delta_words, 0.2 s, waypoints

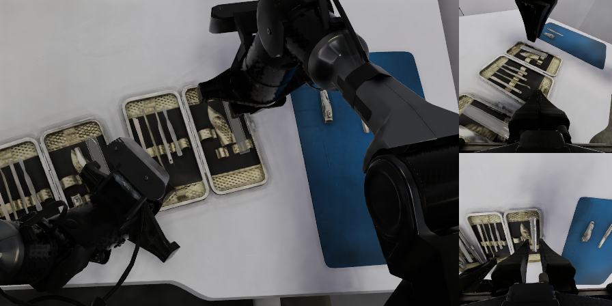R 200 795 360, 0 100 1, 97 0 26, 19. L 106 834 248, 61 61 50, 69 -11 -71, 0. Camera 851, 21 92 34, 97 -22 0

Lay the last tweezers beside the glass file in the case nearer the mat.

R right 41 up 4 away 8 ccw 3 open 1 L left 3 down 6 near 2 tipnear 1 ccw 1 tipleft 1
